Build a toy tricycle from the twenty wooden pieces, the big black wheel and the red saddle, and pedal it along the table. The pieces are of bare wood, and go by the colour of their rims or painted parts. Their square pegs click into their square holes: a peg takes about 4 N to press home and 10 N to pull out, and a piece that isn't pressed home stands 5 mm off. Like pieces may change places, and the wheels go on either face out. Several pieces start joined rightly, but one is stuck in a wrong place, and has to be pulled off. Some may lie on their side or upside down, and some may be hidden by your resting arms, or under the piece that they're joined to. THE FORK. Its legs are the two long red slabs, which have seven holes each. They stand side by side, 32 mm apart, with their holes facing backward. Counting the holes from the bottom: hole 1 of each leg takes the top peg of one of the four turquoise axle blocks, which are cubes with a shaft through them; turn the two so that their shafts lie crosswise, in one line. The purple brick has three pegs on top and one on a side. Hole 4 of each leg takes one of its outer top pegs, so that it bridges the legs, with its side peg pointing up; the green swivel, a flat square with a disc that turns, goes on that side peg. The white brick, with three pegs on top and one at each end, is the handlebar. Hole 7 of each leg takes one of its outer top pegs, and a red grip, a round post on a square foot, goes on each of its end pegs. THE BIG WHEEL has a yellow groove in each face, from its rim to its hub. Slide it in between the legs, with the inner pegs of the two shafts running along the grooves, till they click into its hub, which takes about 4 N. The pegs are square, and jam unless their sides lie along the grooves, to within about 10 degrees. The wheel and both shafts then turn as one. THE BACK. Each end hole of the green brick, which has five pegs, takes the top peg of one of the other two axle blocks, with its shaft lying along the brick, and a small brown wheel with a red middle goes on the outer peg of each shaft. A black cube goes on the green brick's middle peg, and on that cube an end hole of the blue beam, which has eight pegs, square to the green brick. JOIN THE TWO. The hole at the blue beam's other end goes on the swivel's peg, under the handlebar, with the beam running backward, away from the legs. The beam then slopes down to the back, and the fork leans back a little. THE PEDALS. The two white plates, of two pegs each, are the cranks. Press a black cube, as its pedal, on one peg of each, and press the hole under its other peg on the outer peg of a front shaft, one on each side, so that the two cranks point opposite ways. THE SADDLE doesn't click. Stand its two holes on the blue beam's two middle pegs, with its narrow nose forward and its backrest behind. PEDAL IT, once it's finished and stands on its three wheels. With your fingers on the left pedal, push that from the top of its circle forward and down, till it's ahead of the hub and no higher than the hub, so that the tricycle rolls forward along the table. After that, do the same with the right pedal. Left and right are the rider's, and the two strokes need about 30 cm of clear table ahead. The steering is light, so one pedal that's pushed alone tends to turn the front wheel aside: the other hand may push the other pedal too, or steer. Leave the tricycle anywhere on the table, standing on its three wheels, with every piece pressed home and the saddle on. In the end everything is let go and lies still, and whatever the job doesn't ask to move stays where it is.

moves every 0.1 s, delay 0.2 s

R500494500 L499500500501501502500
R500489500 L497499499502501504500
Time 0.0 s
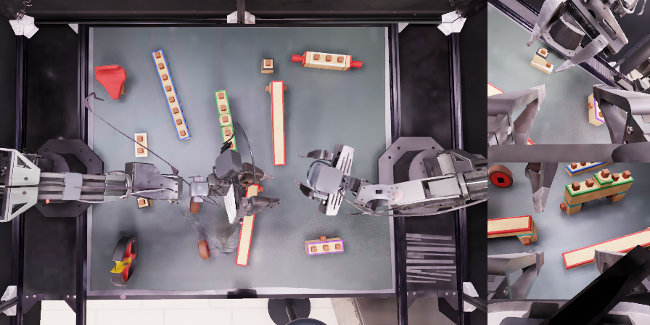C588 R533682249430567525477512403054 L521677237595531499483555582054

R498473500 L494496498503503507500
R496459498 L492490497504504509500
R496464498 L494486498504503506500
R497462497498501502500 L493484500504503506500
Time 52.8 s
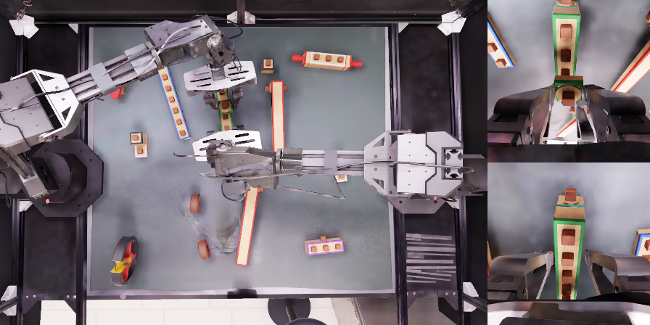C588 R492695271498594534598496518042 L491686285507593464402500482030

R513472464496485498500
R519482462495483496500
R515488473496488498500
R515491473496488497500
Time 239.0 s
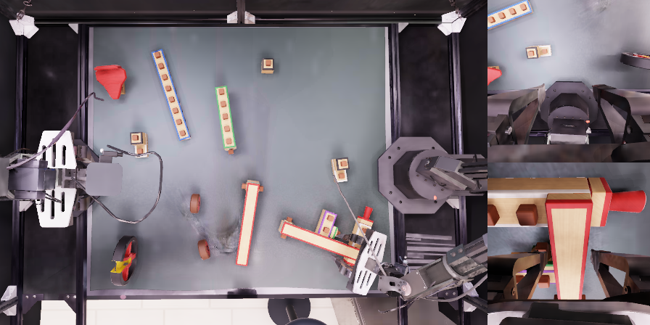C588 R563706199464592514535499594046 L429649244503600500500500600054

R498471491496506499500 L504505502501499503500
R489475493494511498500 L504506502501499504500
R476484496493516497500 L504506501501499503500
R468491499493519496500 L504506501500499503500
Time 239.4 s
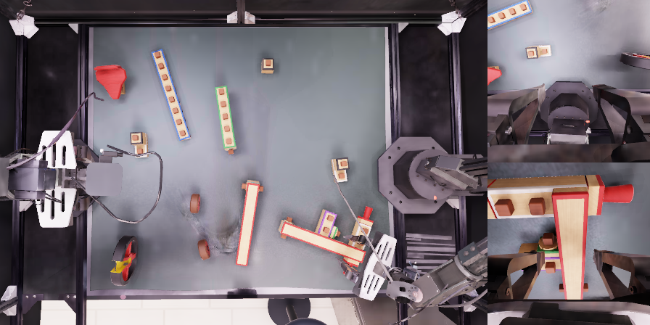C588 R565699199465592515538499593053 L429649244503600500500500600054

R465496500493520496500 L504505501500499503500
R464498500492520496500 L504505502501499503500
R464499500492520496500 L504505502501499503500
R463499500492520496500 L504505501501499503500
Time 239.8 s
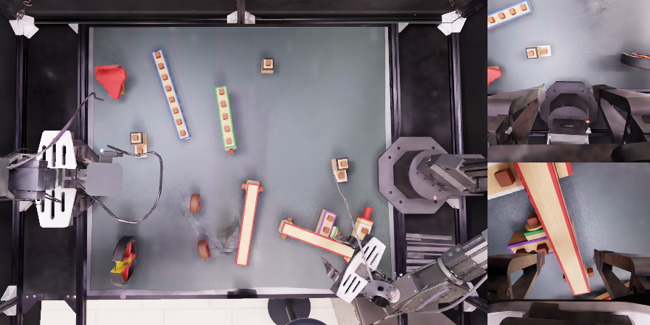C588 R555695199473595514559505580053 L429649244503600500500500600054

R463499499492520496500 L504505501500499503500
R463499499492520496500 L504505501500499503500
R463498499492521497500 L504505502501499503500
R463498499492521497500 L504505501501499503500
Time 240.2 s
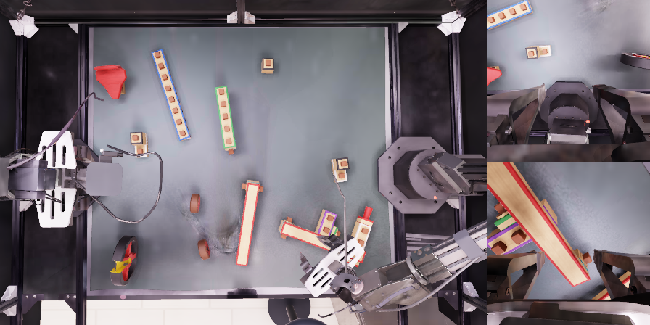C588 R543696200481598512577507563053 L429649244503600500500500600054

R463498499492521497500 L504506502501499504500
R462497499491521496500 L504505501500499503500
R462497500491521496500 L504506501500499503500
R462497500491521497500 L505505502501499503500
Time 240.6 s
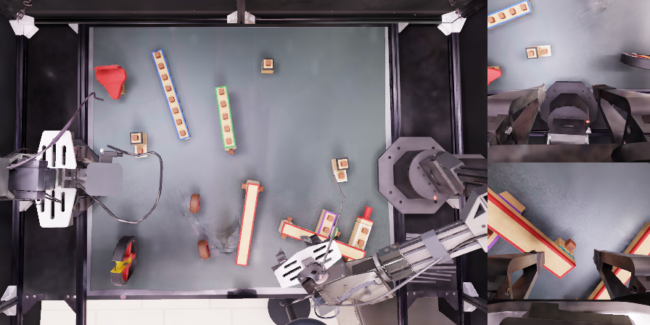C588 R531696201489599508591507541053 L429649244503600500500500600054

R461496499492521497500 L505505502501499503500
R461495499492520497500 L504505501501499503500
R464496499492519497500 L504506501500499503500
R468495498492517498500 L504506501500499504500
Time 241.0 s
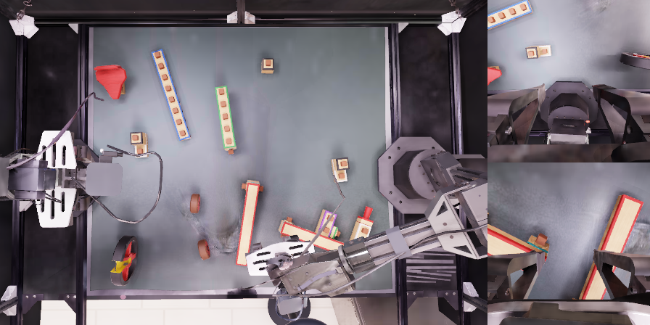C588 R519696202495600501599504516053 L429649244503600500500500600054

R473495498494514499500 L504505501501499503500
R483494497496508500500 L504506502501499503500
R485495496496506501500 L505505502501499503500
R485494495496506501500 L505505502501499503500
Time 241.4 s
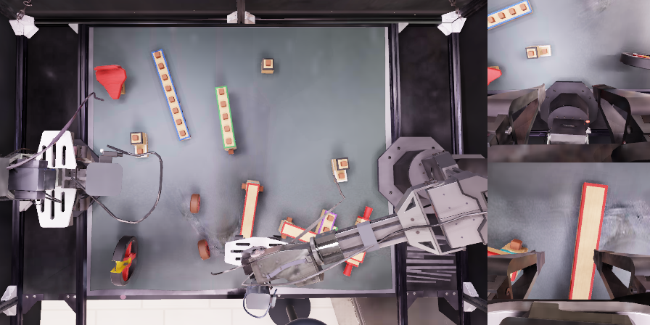C588 R510697203499600496600500497053 L429649244503600500500500600054

R484495497496507501500 L504505501500499503500
R486495498496507501500 L504506501500499503500
R489494497497504501500 L504505501501499503500
R492496497498503501500 L504506502501499503500
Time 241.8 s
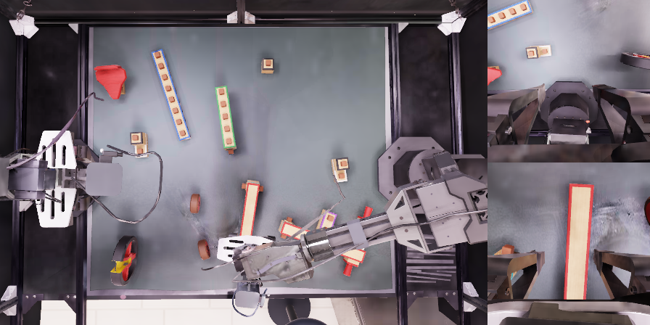C588 R506697203500600493600499490053 L429649244503600500500500600054

R493499495 L504505502501499503500
R494501495498501502500 L504505501500499503500
R494499495498501503500 L504506501500499504500
R495498496 L504505502501499503500
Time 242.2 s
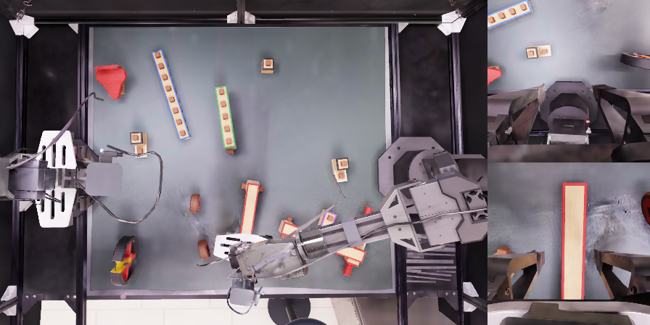C588 R505698204501600493599498487053 L429649244503600500500500600054

R497497497 L504506502501499503500
R498497497 L504505501501499503500
R498497497 L504505501500499503500
R498496497 L505505502501499503500
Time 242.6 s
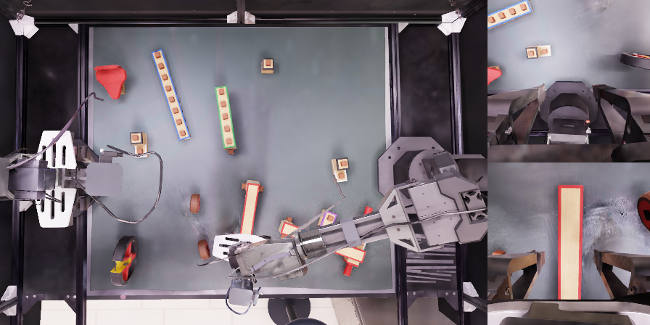C588 R504699203499600492599499487053 L429649244503600500500500600054

R498496497 L504505502501499503500
R498496497 L504506502501499503500
R498496497 L504505501500499503500
R498496497 L504505501500499503500
R498496497 L504505502501499503500
R498496498 L504506502501499504500
R498498498 L504506502501499504500
R498497498 L505505501500499503500
R498497498 L504505501500499503500
R498497498 L505505502501499503500
R498497498 L505505502501499503500
R498497498 L505505501501499503500
R498497498 L504505501500499503500
R499497498 L505505501500499503500
L504505501501499503500
L504506501501499503500
R499498500 L505505502501499503500
L504505501500499503500
L505505501500499503500
R499498500 L504505502501499503500
R500502499 L505505501501499503500
R500505498 L504506501501499503500
R500507498 L505505501500499503500
R501509500 L504505502501499503500
R502512500 L505505502501499503500
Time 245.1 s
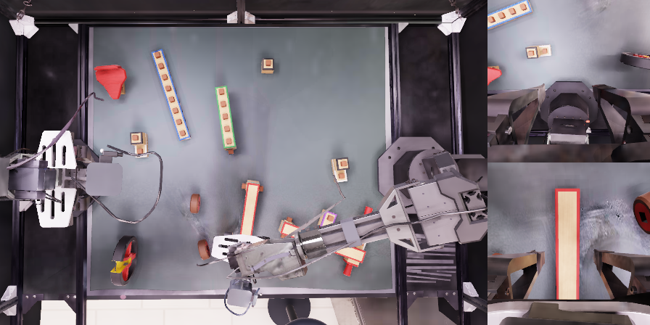C588 R503699203498600491599501486053 L429649244503600500500500600054

R503514500 L504506502501499503500
R505514500 L505505501500499503500
R505514499 L504505501500499503500
R505514500 L504505502501499503500
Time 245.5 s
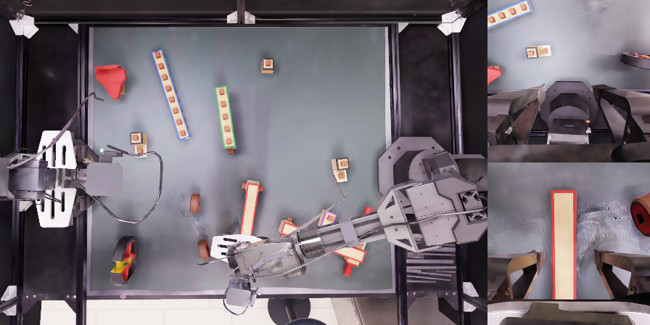C588 R502700202497599490599502486053 L429649244503600500500500600054

R505515499 L505505502501499503500
R505515499 L505505501501499503500
R505516499 L505505501500499503500
R505513500 L504506502501499503500
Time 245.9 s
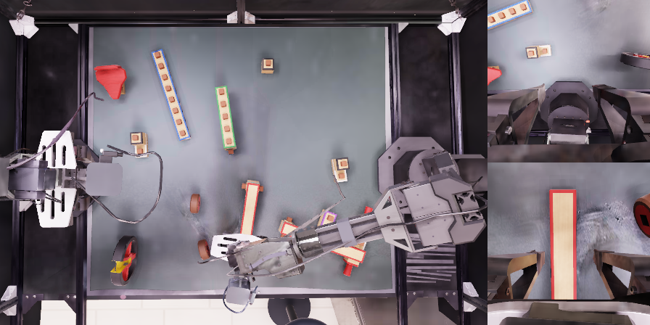C588 R502703202497599490599502486053 L429649244503600500500500600054

R505513499 L505505501501499503500
R506514499 L505505501500499503500
R506515499 L504506501500499503500
R506515499 L504506501501499503500
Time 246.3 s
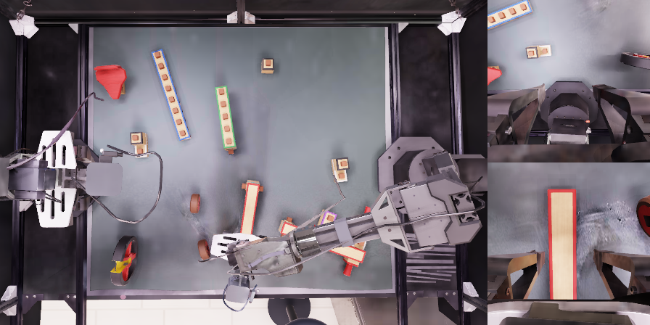C588 R502705202497599490599502486053 L429649244503600500500500600054

R506514499 L505505502501499503500
R506513498 L505505502501499503500
R506513498 L505505501500499503500
R506511498 L505505501500499503500
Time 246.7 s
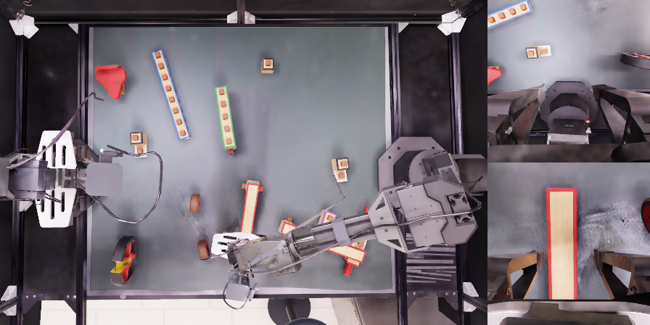C588 R502708202497599490599502485053 L429649244503600500500500600054

R506508498 L504505502501499503500
R506507499 L504505501501499503500
R506507499 L505505502501499503500
R506507499 L505505501500499503500
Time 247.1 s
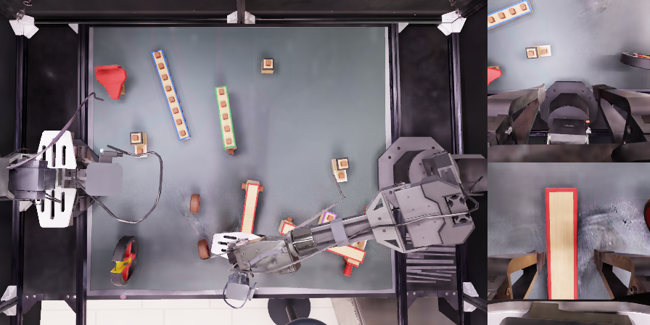C588 R502709202497599490599502485053 L429649244503600500500500600054

R506507499 L504506502501499503500
R506507499 L504506502501499503500
R506506499 L504505501500499503500
R505505499 L505505501500499503500
R503503499 L505505502501499503500
R502502500 L504506501501499504500
L504506501501499504500
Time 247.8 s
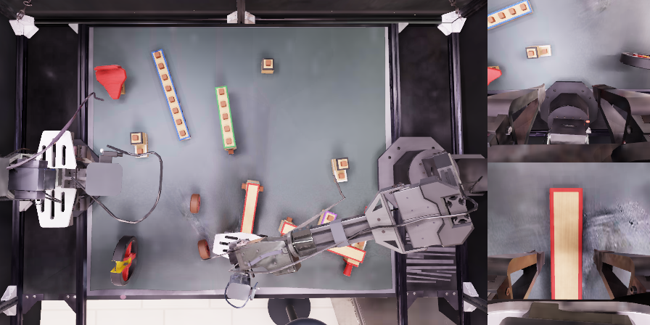C588 R503710201498600491599501486053 L429649244503600500500500600054

L505505502501499503500
L504505501500499503500
L504505501500499503500
L504505502501499503500
L504505502501499503500
L504505501501499503500
L505505501500499503500
L504506501500499503500
L505505502501499503500
L505505502501499503500
L505505501501499503500
L504506502501499503500
L504505501500499503500
R500500500500500500460 L505505501500499503500
R500499500500500500460 L504505502501499503500
R500500501500500499460 L504505501501499503500
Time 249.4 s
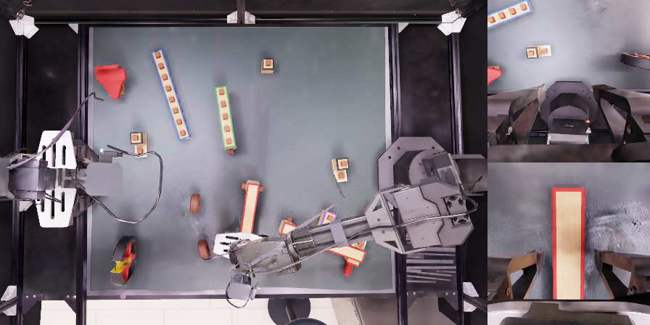C588 R503711201499600491599500486046 L429649244503600500500500600054

R500500500500500500470 L505505502501499503500
R498499500500500500470 L505505501500499503500
R499500500500500500470 L504506501500499503500
L505505502501499503500
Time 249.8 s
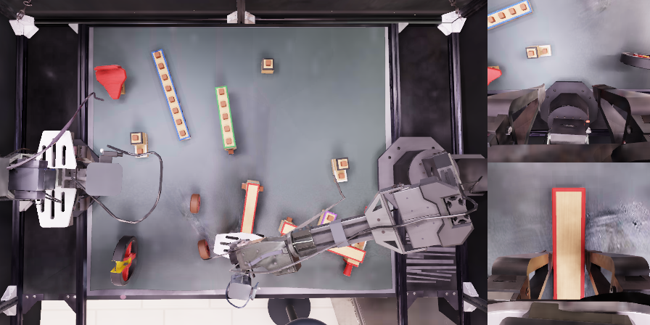C588 R503711201499600491599500486031 L429649244503600500500500600054

L504505502501499503500
L504506501501499503500
L504506501500499503500
L505505501500499503500
L505505501501499503500
L505505502501499503500
L505505501500499503500
L504505501500499503500
L504505502501499503500
L505505501501499503500
L504505502501499503500
L504506501500499504500
L504506501500499504500
L505505502501499503500
L504505502501499503500
L504506501501499503500
L505505502501499503500
L504505502501499503500
L504506501500499503500
L504506501500499503500
L505505502501499503500
L504505502501499503500
L504506501501499503500
L504506501500499503500
R500494501 L504505501500499503500
R500488502 L504505502501499503500
R500472502 L504505502501499503500
R500455500 L504505502501499503500
R505442501499496501490 L505505502501499503500
R510437502499493502490 L505505501500499503500
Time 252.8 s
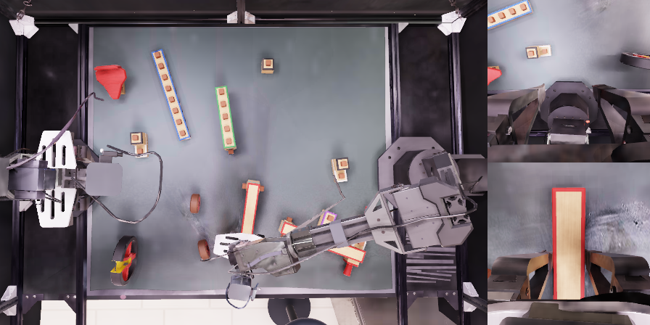C588 R504708202501600491599498487031 L429649244503600500500500600054

R520447502499487501490 L504505501500499503500
R528459504499483501490 L504505501501499503500
R535476505499480500490 L504505502501499503500
R539486504499479499490 L504505502501499503500
